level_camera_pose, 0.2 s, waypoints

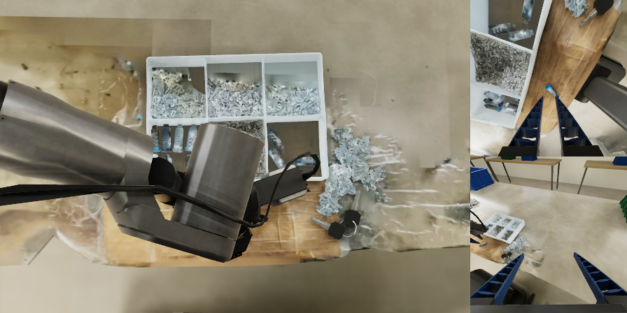R 412 654 44, -30 59 75, 93 0 37, 101. L -26 851 46, 0 100 0, 39 0 -92, 23. Camera 893, 0 99 15, 100 0 0
R603663261470559575593500537101 L493713261500600500539500408023

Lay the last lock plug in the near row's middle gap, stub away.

L494714260500600500549500413024
